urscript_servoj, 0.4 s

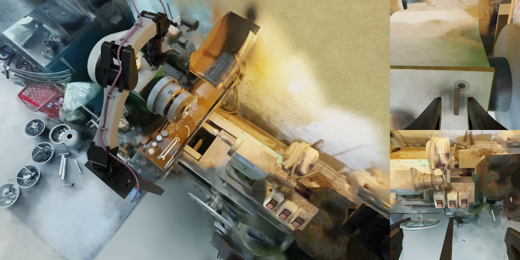R joints -14 75 92 -79 -6 -12, 276 -357 312, 47 0 -88, -1 -100 0, 90. L joints 18 152 135 -78 -10 21, 450 494 15, -13 14 -98, -6 -99 -13, 22. Camera 72 -23 819, 28 21 -94, 60 -80 0
servoj([-0.2405, 1.3083, 1.5987, -1.3871, -0.1086, -0.2044]) # right
rq_move(0) # right
servoj([0.3228, 2.6584, 2.3633, -1.3585, -0.1762, 0.3714]) # left
rq_move(192) # left

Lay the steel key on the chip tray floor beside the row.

rq_move(8) # right
servoj([0.3225, 2.6702, 2.3656, -1.3648, -0.1769, 0.3714]) # left
rq_move(202) # left
